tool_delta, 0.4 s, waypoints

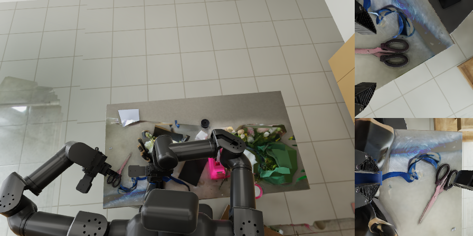R -139 1196 204, -30 95 7, -4 -8 100, 16. L -353 1214 222, 0 100 0, -90 0 43, 80. Camera 1324, 0 92 40, 100 0 0

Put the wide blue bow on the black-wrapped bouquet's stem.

R510513532499499499484 L500500500500500500499
